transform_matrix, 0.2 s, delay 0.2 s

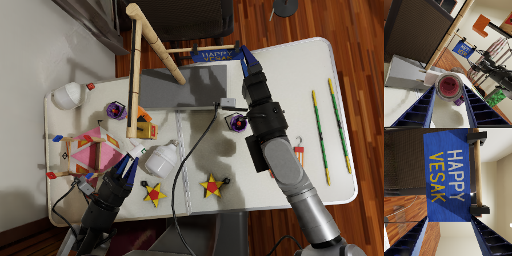R 559 -223 271, 93 36 -10, 11 -2 99, 74. L 276 109 250, 90 -44 0, -36 -73 58, 46. Camera 284 -201 903, 11 19 -98, 0 -98 -19
right matrix: -0.354 0.113 0.928 0.559 0.933 -0.020 0.359 -0.223 0.059 0.993 -0.098 0.271; gripper: 0.074
left matrix: 0.259 -0.362 0.896 0.276 0.519 -0.730 -0.445 0.109 0.815 0.580 -0.001 0.250; gripper: 0.046

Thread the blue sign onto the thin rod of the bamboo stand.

right matrix: -0.356 0.111 0.928 0.559 0.933 -0.018 0.360 -0.216 0.057 0.994 -0.097 0.272; gripper: 0.033
left matrix: 0.259 -0.362 0.895 0.276 0.519 -0.730 -0.445 0.108 0.815 0.580 -0.001 0.250; gripper: 0.001
